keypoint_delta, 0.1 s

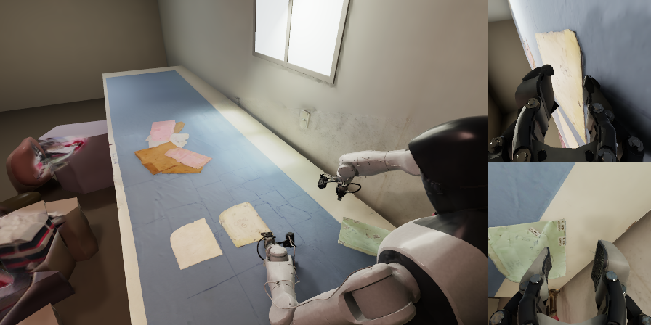R 523 914 1053, 11 97 23, 39 -25 88, 50. L 115 1055 888, -12 45 89, 6 90 -44, 32. Camera 1077, 0 55 83, 100 0 0

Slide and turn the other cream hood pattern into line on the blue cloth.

R506496505501498506501500497 L500500500500504498500496502
